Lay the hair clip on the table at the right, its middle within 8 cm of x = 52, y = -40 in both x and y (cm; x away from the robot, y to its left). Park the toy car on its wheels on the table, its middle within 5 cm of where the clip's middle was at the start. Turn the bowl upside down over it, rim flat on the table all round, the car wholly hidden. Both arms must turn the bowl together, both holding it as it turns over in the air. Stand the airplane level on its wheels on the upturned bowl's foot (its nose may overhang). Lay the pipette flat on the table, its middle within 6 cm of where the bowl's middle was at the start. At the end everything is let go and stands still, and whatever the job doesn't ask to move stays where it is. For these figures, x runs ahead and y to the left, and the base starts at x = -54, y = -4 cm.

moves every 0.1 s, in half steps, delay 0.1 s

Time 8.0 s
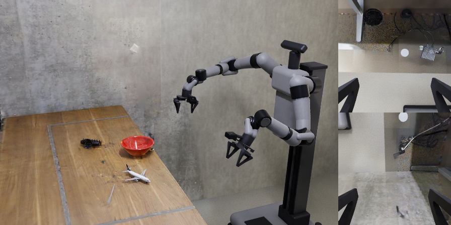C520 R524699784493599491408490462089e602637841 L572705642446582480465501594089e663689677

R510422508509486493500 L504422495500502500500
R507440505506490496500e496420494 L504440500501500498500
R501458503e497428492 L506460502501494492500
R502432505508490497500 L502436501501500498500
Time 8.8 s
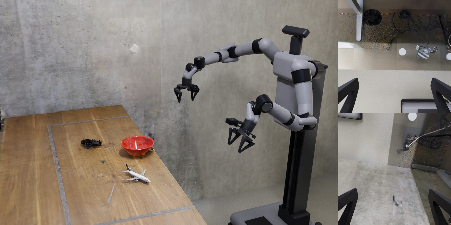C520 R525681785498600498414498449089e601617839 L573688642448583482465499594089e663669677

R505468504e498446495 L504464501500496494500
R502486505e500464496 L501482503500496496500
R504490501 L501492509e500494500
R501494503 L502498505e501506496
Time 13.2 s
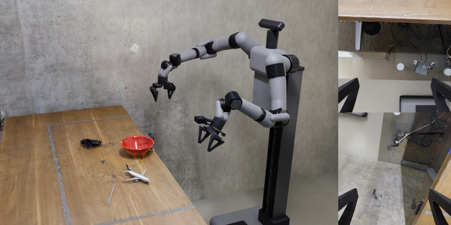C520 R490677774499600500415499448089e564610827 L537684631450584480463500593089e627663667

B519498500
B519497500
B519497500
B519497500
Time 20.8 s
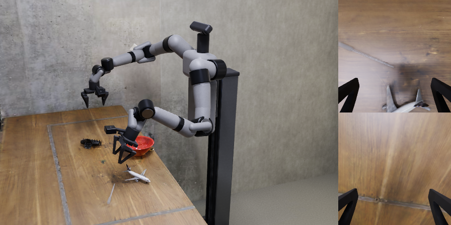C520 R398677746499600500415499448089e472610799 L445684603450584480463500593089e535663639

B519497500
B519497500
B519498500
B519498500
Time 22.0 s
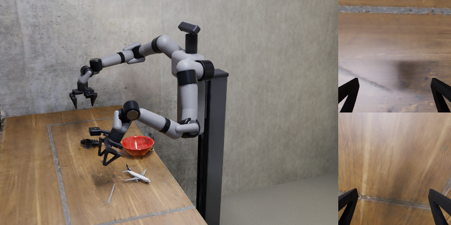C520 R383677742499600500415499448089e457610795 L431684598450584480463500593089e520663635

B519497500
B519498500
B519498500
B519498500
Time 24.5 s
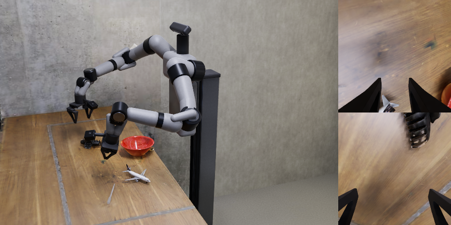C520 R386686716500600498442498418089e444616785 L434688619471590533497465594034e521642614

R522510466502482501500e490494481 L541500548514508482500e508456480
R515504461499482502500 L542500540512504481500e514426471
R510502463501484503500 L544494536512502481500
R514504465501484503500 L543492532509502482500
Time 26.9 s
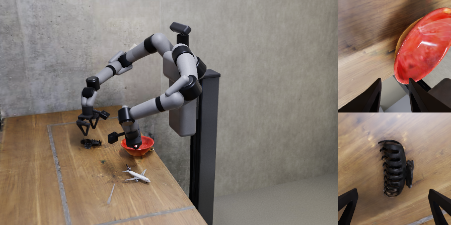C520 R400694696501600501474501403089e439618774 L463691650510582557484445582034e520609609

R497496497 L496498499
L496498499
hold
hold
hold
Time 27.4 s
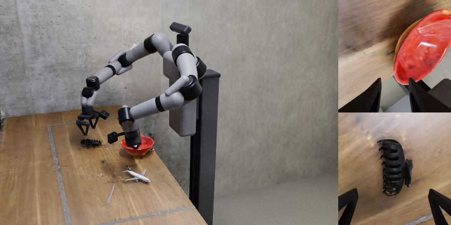C520 R399693695501600500474500403089e439618773 L462691650509582557484445582034e520610609

hold
R490522503 L508520518
R480546503500504500500 L515542538
R482550502 L523546546
R501556498 L525552546e482510508
R506558496 L516554541e474508511
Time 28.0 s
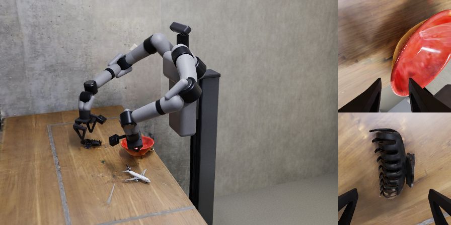C520 R395701696499600501472500404089e439622771 L464699657509582557483445582034e519612609

R507550498 L507540533
R508540501 L495522519
R507520498498498499495 L505512510501500498495
R506508500500498500495 L507506505501500496495e490492503
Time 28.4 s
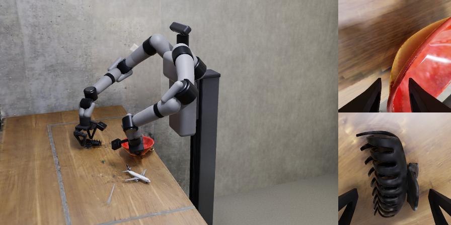C520 R395709696499600500472500404087e439625769 L464705661508582556485445582032e516614611

R506504502501500498490 L507504503501500496490e492490503
R506502502501500498490 L502500501500500500490
R507504503501500498490 L496496500499500502490
R505504504501500498490 L501496503500500500490
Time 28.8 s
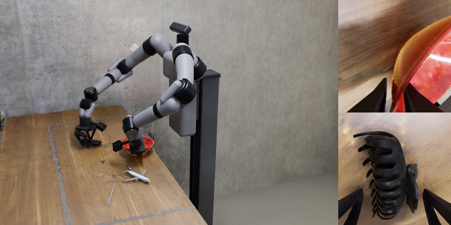C520 R395709696499600500472500404074e439626769 L465706662509582557484445582019e515613611

R506504502501500498490 L504500501501500498491
R504502501501500498490 L504500501501500498493
R502500501500500500490 L503500499500500500495
R502500501500500500490 L502498501500500500495
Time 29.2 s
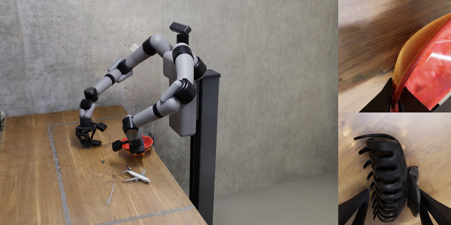C520 R395709696500600500472500404055e439626769 L465706662509582557484445582006e515613611

R500498500500500500490 L502498501500500500495
R501498498500500500490 L502500501500500500495
R500498500500500500490 L502500501500500500505
R500498500500500500495
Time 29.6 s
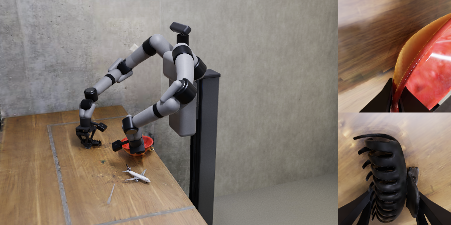C520 R396709696500600500472500404050e439626769 L465706662509582557484445582006e515613611

R500498500500500500495
R500476500500500500495 L502478501
R500456500500500500505 L502456501
R497426501 L495424496
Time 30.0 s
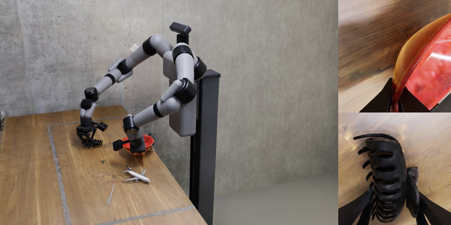C520 R398707695502600499473500404050e439624770 L466703663510581558483444581006e516610611

R490402505 L492404493e507416505
R486430503 L494436493e502436507
R486470503 L488472493
R496496505 L490492498
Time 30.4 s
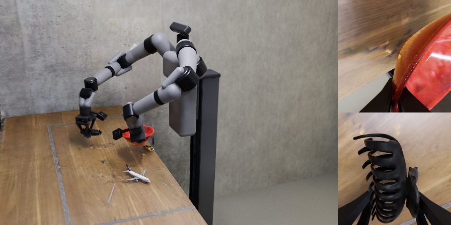C520 R396693694499600498473498404050e439619772 L465691661509582556484446583006e517601611

R498500506 L497496501
R498500506 L497496503
R498500506 L497498503
R499500504
hold
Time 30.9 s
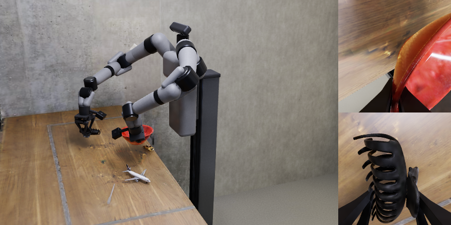C520 R395693694499600499472498404050e439618773 L465691662509582556484445582006e517601611

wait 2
R497498529499490502500 L495496490
R496500559499482504500 L492492482
R493498577498478506500 L488492476
R495496573498478506500 L490494477500498500500e491476507
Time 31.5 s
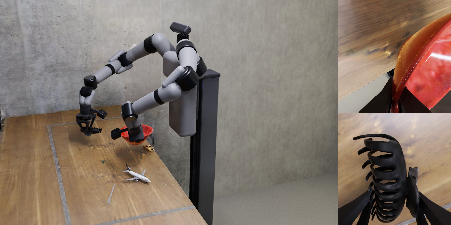C520 R395694702499600499480499402050e440616777 L464690660509581557483444581006e517600611

R497494568496478505500 L492494477e490472509
R499496568496478505500 L487488473
R498494570496478505500 L479484472
R499494568497478503500 L486488471499500502500
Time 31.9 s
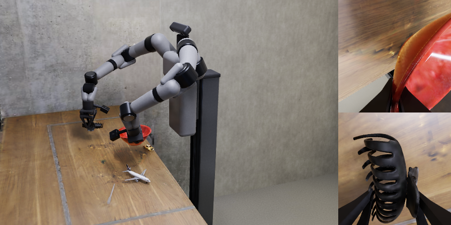C520 R395694719496600497498497400050e445610786 L463689655508581558482444580006e516598612

R501496569499478504500 L488490470497498501500
R503498570499478502500 L488490470
R500498571497478501500 L489490468497498501500
R501500569497478501500 L487488467e497488503
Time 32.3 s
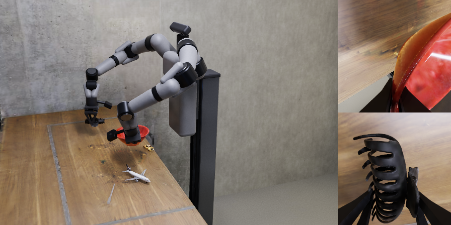C520 R396694733496600496514496401050e449606791 L460687650507581558481444580006e516597612

R503504574500478500500 L489488468500496500500e497488503
R504504571503478499500 L489490468
R506512567504476495500 L489490474
R507522565505474493500 L486488475497498501500
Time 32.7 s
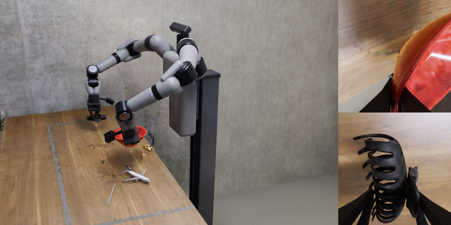C520 R396695747497600497531498405050e451605795 L459685644506581559479443580006e515596613

R509526553504480495500 L491492479
R510540530502488494500 L493494480
R505552515501492496500 L489490479497498501500
R506548502 L490492477
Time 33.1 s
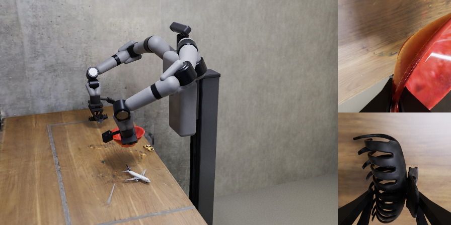C520 R396702757499600502540502408050e452609796 L457684640504581558478444580006e515596613

R510536491 L495494479
R499520491 L492492482500498500500
R496512494 L495494485
R498506493497500501531 L495496490
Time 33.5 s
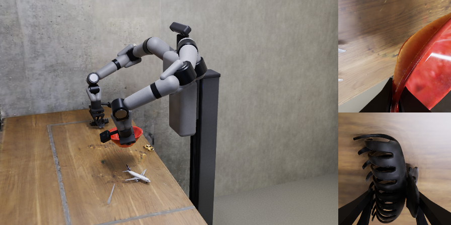C520 R398708757500600502540501408050e451613795 L455682637504581558476444579006e514596613

R499502491498500499531 L498498495
R500500494498498499521
R500498494
R500498494
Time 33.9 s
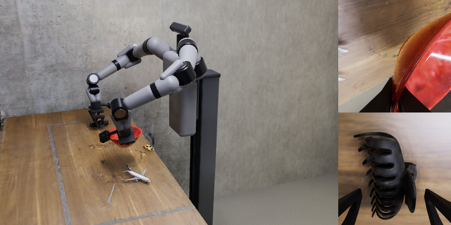C520 R397708757500600501540501408079e451613795 L455682636504581558476444580006e514596613

R500498494
hold
R503476499
R503454499
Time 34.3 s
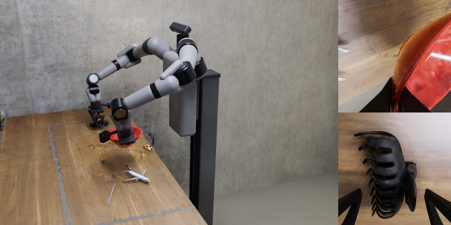C520 R398708756501600501541500409079e451612795 L455682636504581558477444580006e514596613

R501460498
R489458506
R497462503
R497464503
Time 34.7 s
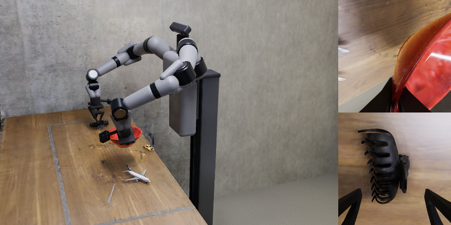C520 R398700755501600499540499409079e451609796 L455682636504581558477444580006e514596613

R494466504 Le496488505
R499474504 Le496486505
R499478502
R499478502 L492494499
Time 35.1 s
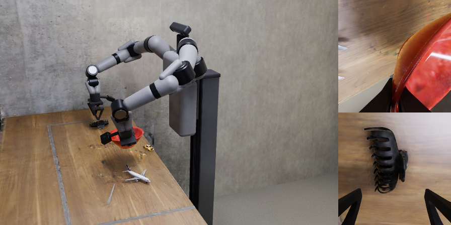C520 R397696756500600499540499409079e452606796 L456683636505581558476444579006e513595613

R499478502 L496496499
R497478503
R499482504
R499488504
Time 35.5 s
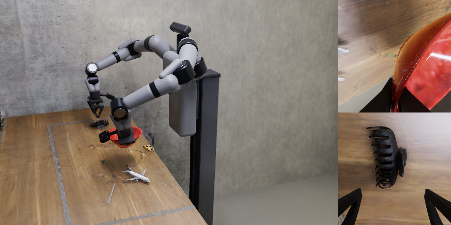C520 R397693755500600499540499409079e452605796 L455682636504581558477444580006e513595613

R499494502
R499496502
R499496502
R499496502
R499494502
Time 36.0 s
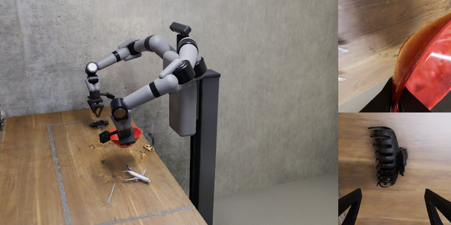C520 R397693756500600500540500409079e452604796 L455683636504581558476444580006e513595613

R500496500
hold
hold
hold
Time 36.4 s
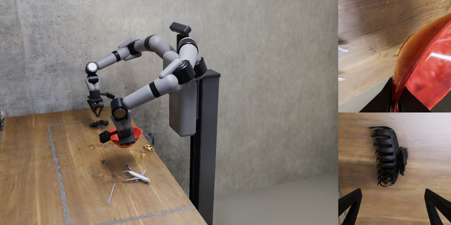C520 R397692756500600500541500409079e452604796 L455683636504581558476444580006e513595613

hold
R516500482501490498495
R533502466501480496495
R545502451501472496490
R547502447503470499490
R535502456503476499490
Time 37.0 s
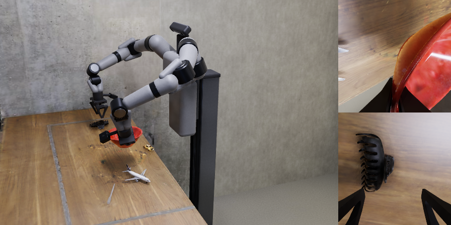C520 R406693748503600502555500417066e452604796 L455683636504581558476444580006e513595613

R536502458503476499490
R539504455503472499493
R539502455501474498500
R537504455498476499500
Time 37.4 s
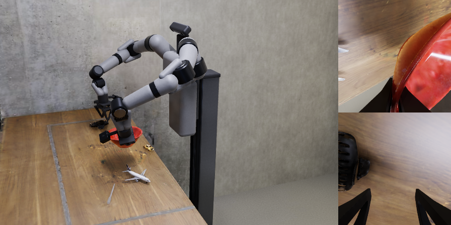C520 R414694739504600503569499427056e451606794 L455683636504581558476444580006e513595613

R542504454500472500500
R538506457500474500500
R540506453500474500500
R544506453500472500500e484504474
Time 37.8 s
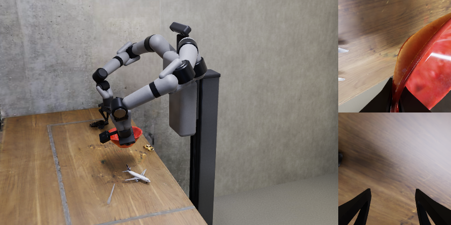C520 R422695732503600504580500440056e449609791 L455683636504581558476444580006e513595613

R543506457499476497500e486500475
R536498452497474501500
R538498448497472503500
R540500453498474499500
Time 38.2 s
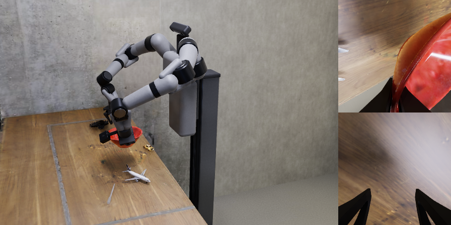C520 R430696724504600505589499454056e446610788 L455683636504581558476444580006e513595613

R542506459498474499500
R544506455497470501500
R544504459498476499500e485498466
R542504459498476499500e483492461
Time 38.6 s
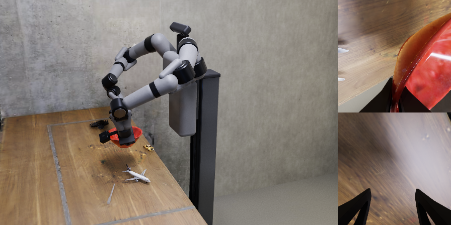C520 R442698715504600505597498475056e443614781 L455683636504581558476444580006e513595613

R541498452497470501500
R528498455495476502500
R540502458496476500500
R552506460498470499500e485500451
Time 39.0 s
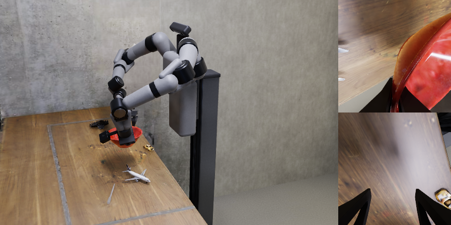C520 R448698708502600504600499491056e440614774 L455683636504581558476444580006e513595613

R544504464498474499500e486488454
R537496456496476500500
R536498452495472502500
R539502462496476500500
